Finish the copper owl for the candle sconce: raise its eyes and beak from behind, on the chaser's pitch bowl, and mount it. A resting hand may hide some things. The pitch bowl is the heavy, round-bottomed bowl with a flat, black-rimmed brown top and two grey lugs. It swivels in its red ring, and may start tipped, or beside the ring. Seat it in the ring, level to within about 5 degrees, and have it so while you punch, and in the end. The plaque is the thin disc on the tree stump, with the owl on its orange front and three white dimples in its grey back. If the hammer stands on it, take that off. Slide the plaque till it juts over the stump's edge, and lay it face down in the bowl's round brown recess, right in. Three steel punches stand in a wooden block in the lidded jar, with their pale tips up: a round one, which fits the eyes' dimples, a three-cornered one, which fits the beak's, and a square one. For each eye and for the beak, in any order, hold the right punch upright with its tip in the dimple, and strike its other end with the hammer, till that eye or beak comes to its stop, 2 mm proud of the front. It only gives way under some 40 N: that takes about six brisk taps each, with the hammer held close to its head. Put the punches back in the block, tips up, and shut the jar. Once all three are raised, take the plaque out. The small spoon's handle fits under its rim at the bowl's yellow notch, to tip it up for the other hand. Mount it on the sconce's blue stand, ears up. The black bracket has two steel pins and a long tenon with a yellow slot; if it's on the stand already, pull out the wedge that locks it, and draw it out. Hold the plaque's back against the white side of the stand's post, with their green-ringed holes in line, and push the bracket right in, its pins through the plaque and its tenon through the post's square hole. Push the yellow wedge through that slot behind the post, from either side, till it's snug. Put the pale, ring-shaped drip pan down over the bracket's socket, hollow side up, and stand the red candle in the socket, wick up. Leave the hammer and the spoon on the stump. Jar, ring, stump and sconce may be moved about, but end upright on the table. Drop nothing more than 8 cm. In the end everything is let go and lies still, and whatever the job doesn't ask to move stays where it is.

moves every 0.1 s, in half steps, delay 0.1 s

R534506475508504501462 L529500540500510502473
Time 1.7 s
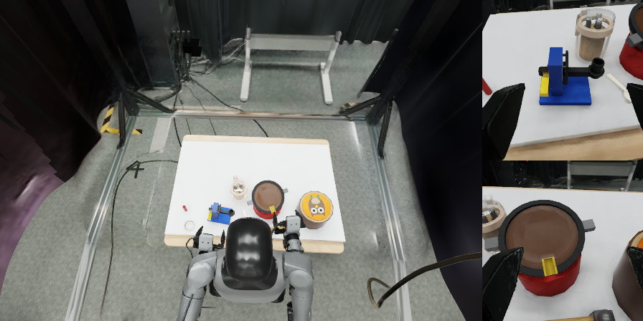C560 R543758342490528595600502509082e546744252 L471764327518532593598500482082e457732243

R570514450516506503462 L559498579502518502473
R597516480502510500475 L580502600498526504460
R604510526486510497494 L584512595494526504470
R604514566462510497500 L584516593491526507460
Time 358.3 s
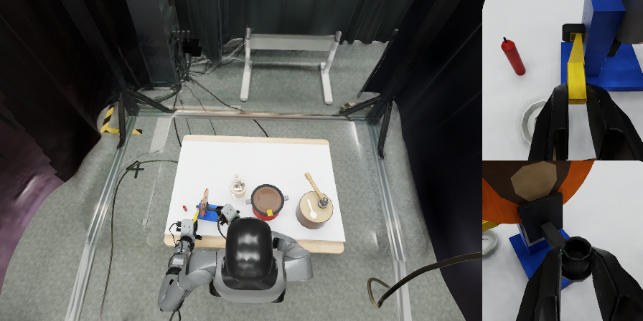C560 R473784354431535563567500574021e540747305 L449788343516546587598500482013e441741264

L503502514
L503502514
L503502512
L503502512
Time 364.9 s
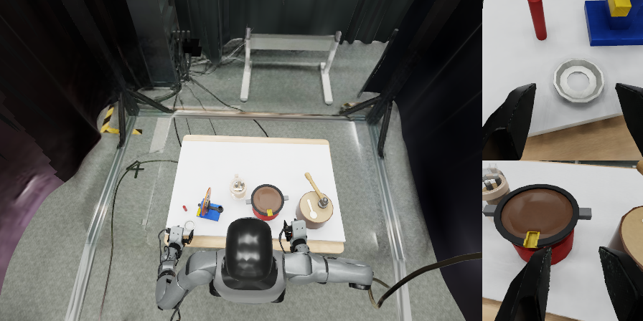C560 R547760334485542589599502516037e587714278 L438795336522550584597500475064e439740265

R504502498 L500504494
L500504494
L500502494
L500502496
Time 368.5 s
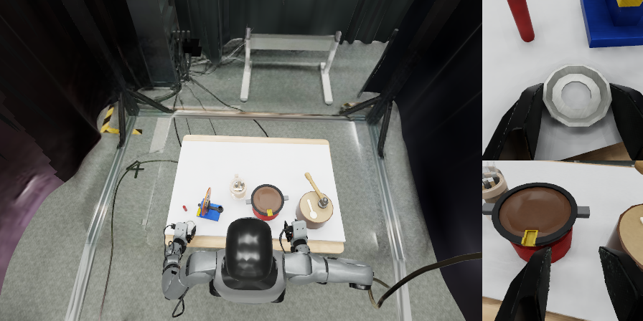C560 R548760333486543589599501515037e587714278 L441801342525551583596500472050e442745273

L498504496498500502504
L500504496
L500504496
L500504496
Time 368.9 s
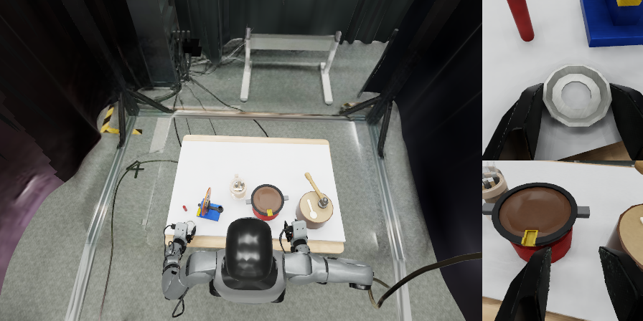C560 R548760333486543589599501515037e587714278 L441801341525551583596500472050e442745273

L500504494
L500504494
L500504496
L500504496
L500504496
L500504496
L500504496
L500504496
L500504496
L500504496
L500504496
L498504496
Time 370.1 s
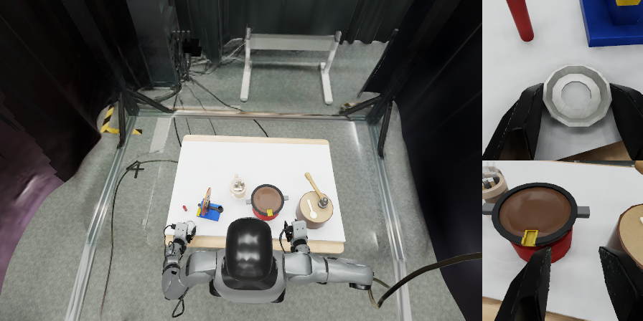C560 R548760333486543589599501515037e587714278 L441801341525551583596500471050e442745273

L498504496
L498504498
L498502498
L500504496
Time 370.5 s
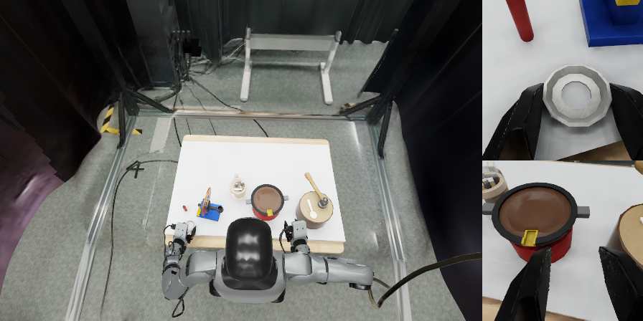C560 R548760333486543589599501515037e587714278 L441801341525550583596500471050e442744271

L500504496
L500502498
hold
L505478490
L512452481
L538420475
L554402479508496495500
L579398487510494495500
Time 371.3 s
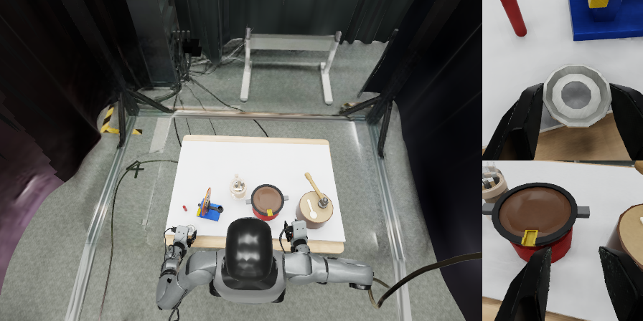C560 R548760333486543589599501515037e587714278 L446792334524554581596500471050e439738263

L587406489508492495500
L599418504508488497500
L605432511506484498500
L603450532504474500500
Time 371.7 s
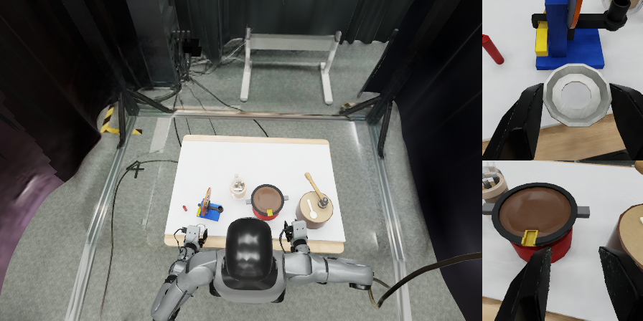C560 R548760333486543589599501515037e587714278 L459781333520552583597500477050e440734257

L600466546502468498500
L575482558500464500500
L553496558496460500500
L526504566496456502500
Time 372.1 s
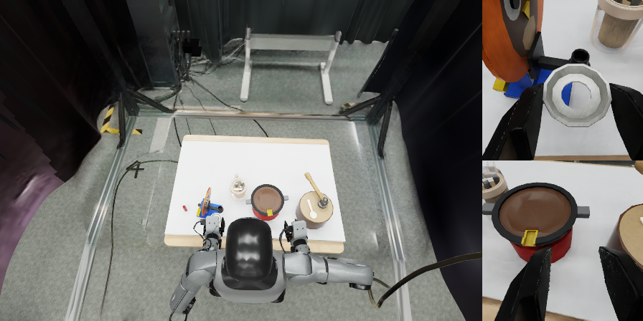C560 R548760333486543589599501515037e587714278 L473775343502549587600499498050e451747264

L512510571496454502500
L502518550496470502500
L498522530498484500500
L495514512
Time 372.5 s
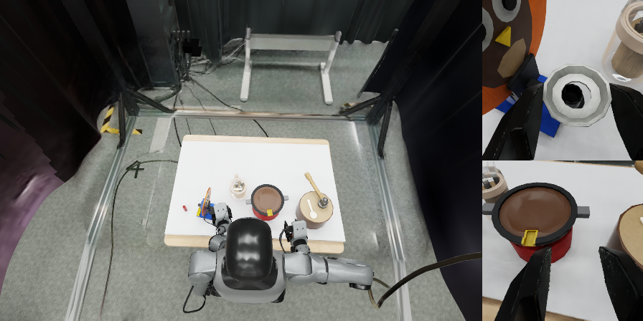C560 R548760333486543589599501515037e587714278 L476777354482552584598500521050e464755276

L501498510
L507490507
L509488507
L509488507
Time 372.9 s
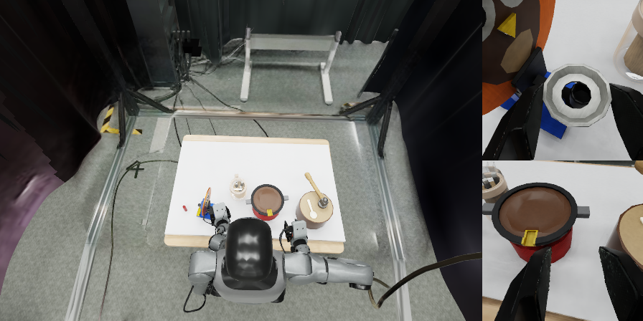C560 R548760333486543589599501515037e587714278 L474780354479552583597502523050e464755277

L509488507
L508486505
L508486505
L508486505
L508488505
L508488505
L508488505
L508488505
L508488505
L508488505
L506490503
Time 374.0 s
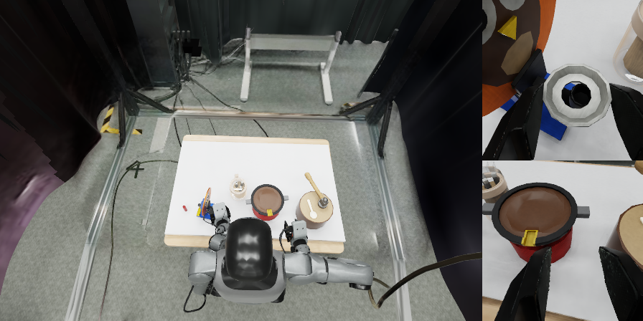C560 R548760333486543589599501515037e587714278 L474779354479552583597502523050e465755277

L504494504
L504498502
L504498502
L504498500
hold
L504500500
L504500500
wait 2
L506502500
L506504502498498500500
L506506502498496500500
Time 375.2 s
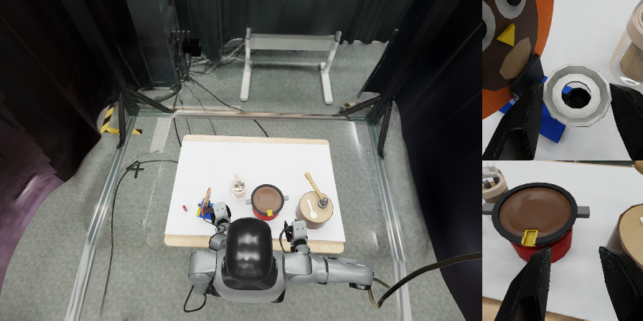C560 R548760333486543589599501515037e587714278 L475778355480551584597500523050e465755277

L506506502498496498500
L504506500
hold
hold
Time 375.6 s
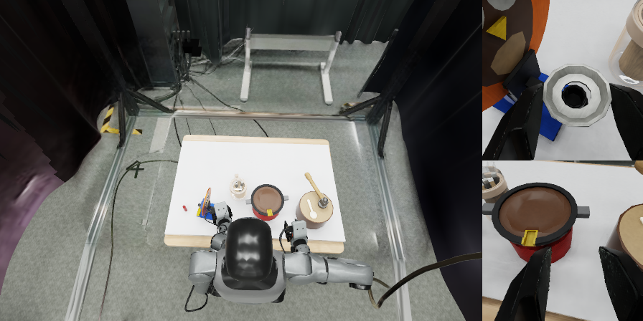C560 R548760333486543589599501515037e587714278 L476779355479552583597500525050e466755277

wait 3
L500500502
L498504502
L498508500
L498512500
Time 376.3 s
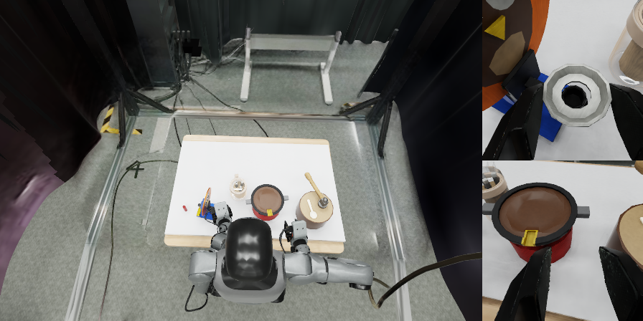C560 R548760333486543589599501515037e587714278 L476780355478552583597500525050e466755277

L498512500
L498514500
L500514498
L500514498
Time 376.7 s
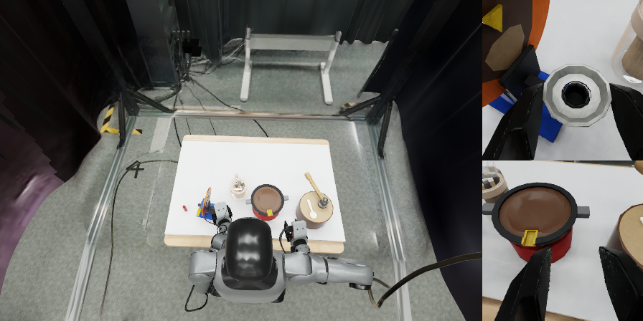C560 R548760333486543589599501515037e587714278 L475781356478552583597500526050e466755277

L500516498
L498516498
L500516498
L500510498
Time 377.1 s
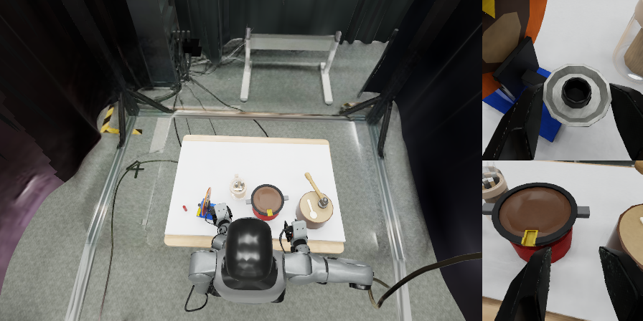C560 R548760333486543589599501515037e587714278 L475784355478552583597500526050e466755277

L498506500
hold
hold
hold
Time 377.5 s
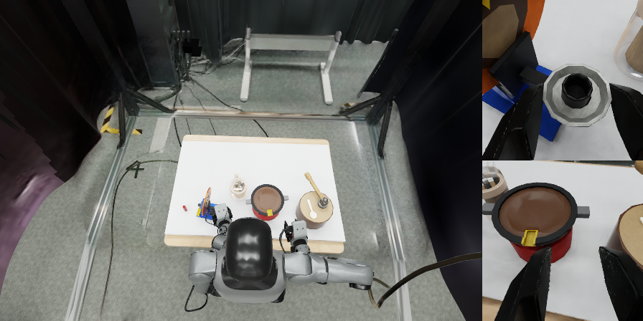C560 R548760333486543589599501515037e587714278 L475785355478552583597500525050e466755277

hold
L500500500500500502514
L500500498500500502512
L500500498500500502508
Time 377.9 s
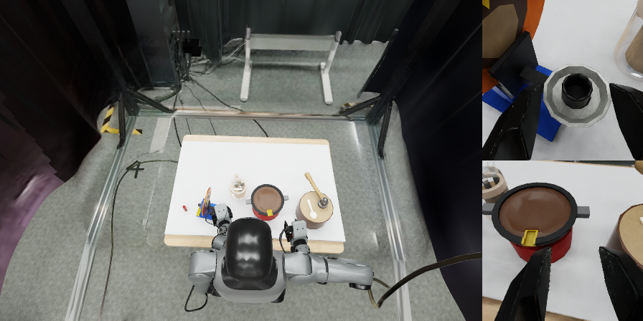C560 R548760333486543589599501515037e587714278 L475785355478552583597500525057e466755277

hold
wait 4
L503480486500506500500
L506458473500512498500
L508454445500530498494
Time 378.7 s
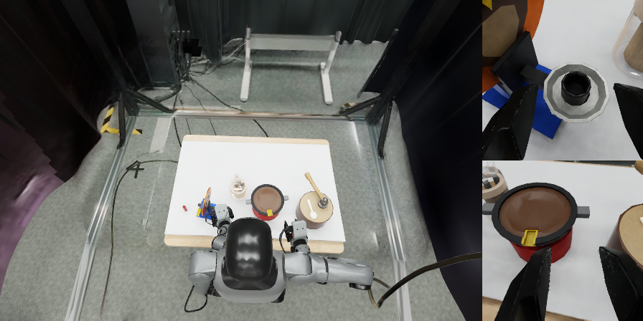C560 R548760333486543589599501515037e587714278 L476783354480551583597501524061e465754275

L504462425500546498494
L487474419502554498489
L478476428503552494489
L438488451506534496489
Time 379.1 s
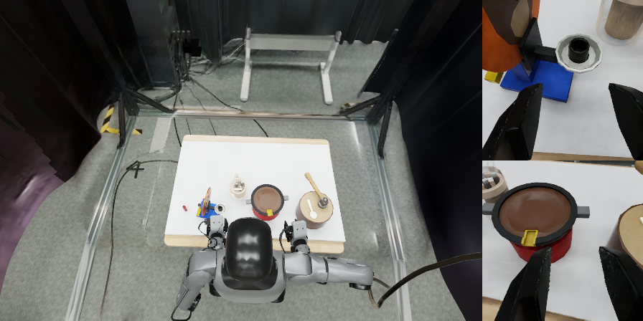C560 R548760333486543589599501515037e587714278 L473779338505554584600502493048e450746263

L408494474508520495489
L380506502506508498489
L365510519506502500492
L361514538
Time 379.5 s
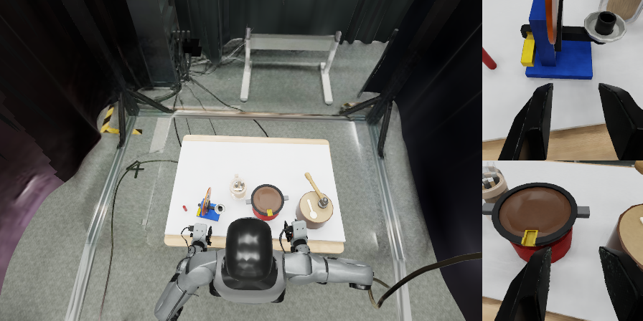C560 R548760333486543589599501515037e587714278 L460780335515552584598500482035e440735257

L359516548
L382518552
L402518548500494502500
L433518544
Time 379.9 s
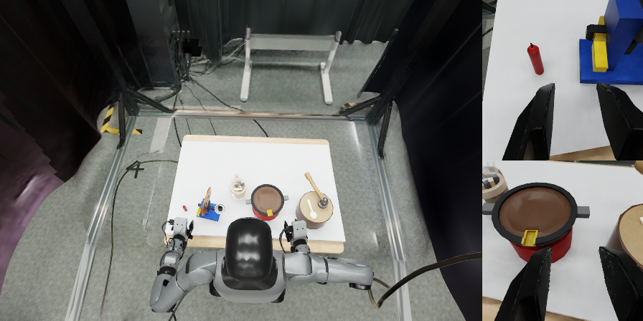C560 R548760333486543589599501515037e587714278 L440784344517551585598499481033e436736265

L447516542500494502500
L463516541500494502500
L471520540
L476514524
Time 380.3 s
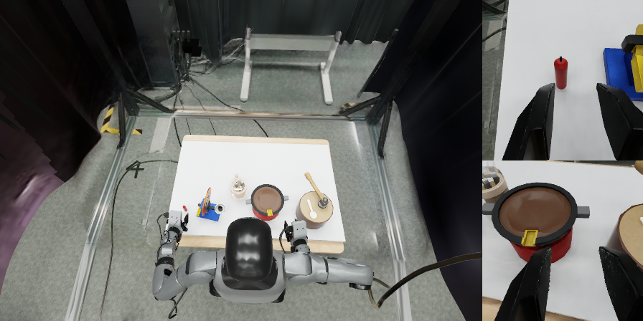C560 R548760333486543589599501515037e587714278 L435787352516550585598499482033e436740272

L479506508
L482500499
L484494501
L484494501
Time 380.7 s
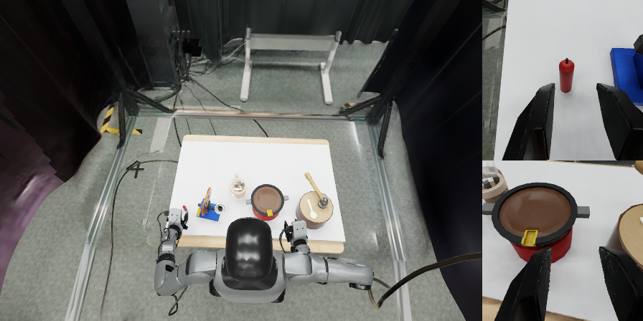C560 R548760333486543589599501515037e587714278 L435789353516551584598499482033e437741275

L482492503
L482492503
L482492503
L482492503
L482492503
L482492503
L484492503
L488494503
L490494503
L492494503
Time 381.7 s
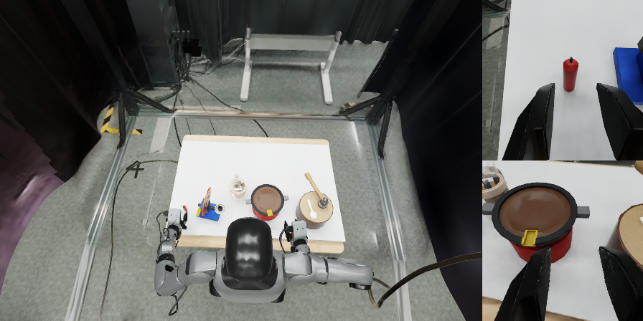C560 R548760333486543589599501515038e587714278 L434788353515551585599500483033e437741276

L492496503
L492496503
L492496503
L492496503
L492494503
L492494503
L494496502
L494496502
L494496502
L494496502
L495504514
L498510524
L500514526
L501518514
L501514512
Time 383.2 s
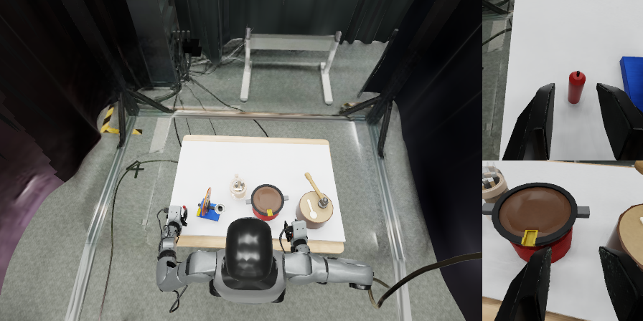C560 R548760333486543589599501515038e587714278 L433789357514550585599500484033e437742279

L503512512
L503510512
L501508508
L501508508
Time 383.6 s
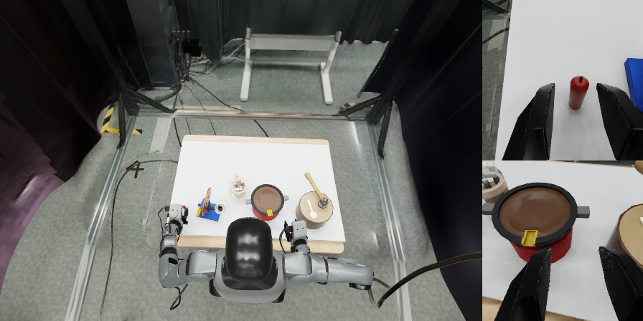C560 R548760333486543589599501515038e587714278 L434791359514551585599500484033e439744282

L503508512
L503506512
L500504506
hold
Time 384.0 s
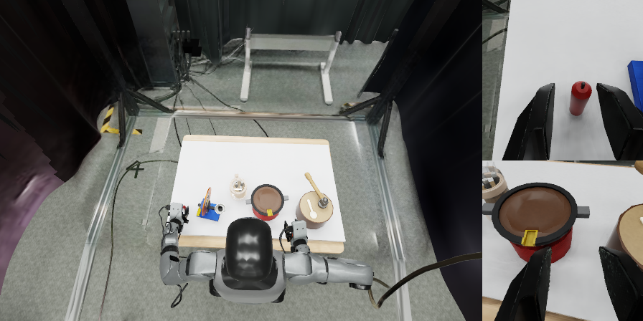C560 R548760333486543589599501515038e587714278 L434792361514551585599500484033e439744284

L502502502500500500467
L504500502500500500467
L502500502500500500481
L502498502500500500487
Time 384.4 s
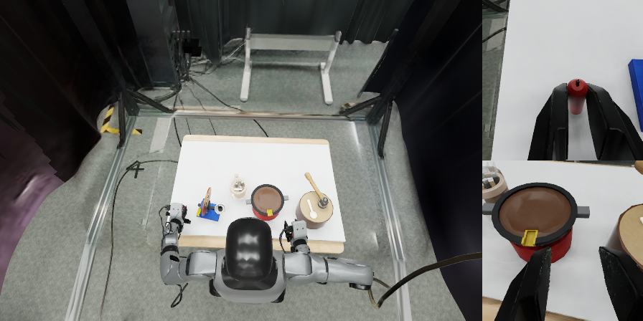C560 R548760333486543589599501515038e587714278 L434793361514551585599500484014e439744284

L502500500500500500487
L502500502500500500487
hold
hold
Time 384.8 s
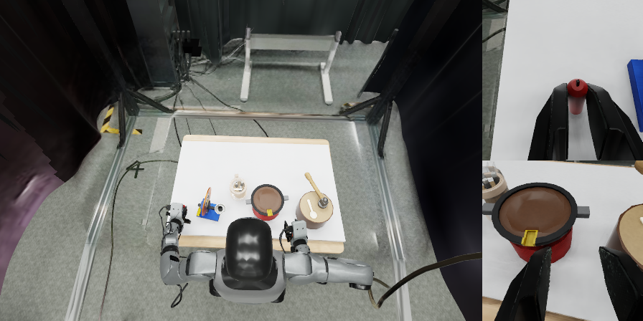C560 R548760333486543589599501515038e587714278 L434793361514551585599500484014e439744283

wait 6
L503478486
L506456471
L519438440
L530428423
L552424419506502496490
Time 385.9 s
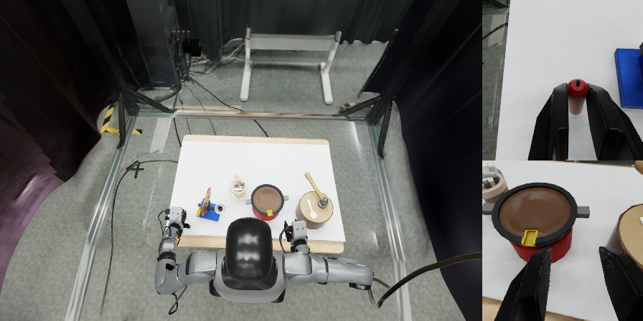C560 R548760333486543589599501515038e587714278 L436787349513554583599500484014e436739272

L566422428508504497490
L590430444508504497490
L604438451508504499490
L618448470506500500490
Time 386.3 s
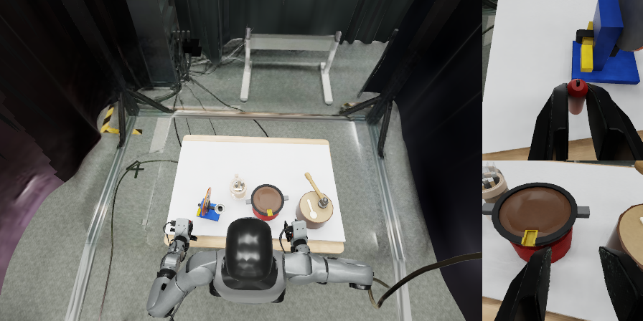C560 R548760333486543589599501515038e587714278 L447777338515552584599500483013e436732260

L625456482
L621464506500490498490
L616472521498484498490
L586484539494474498490
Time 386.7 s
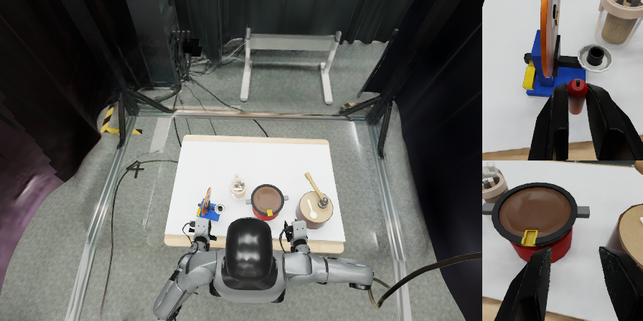C560 R548760333486543589599501515038e587714278 L467769338511548587599499488013e442738260

L556498546490468501490
L525510556488458501490
L509516563488454503490
L500526546490470503490
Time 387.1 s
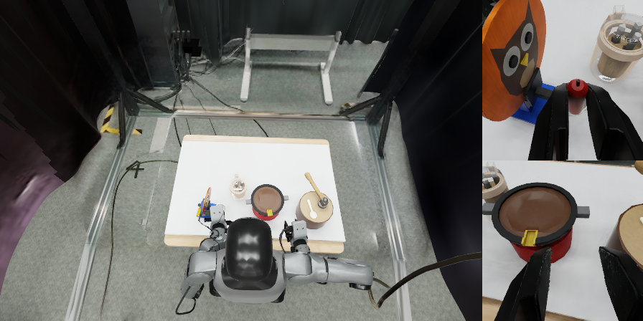C560 R548760333486543589599501515038e587714278 L476766350491548587599498511013e456753275

L496530526492486505490
L495520508496496502490
L502506506
L506498502
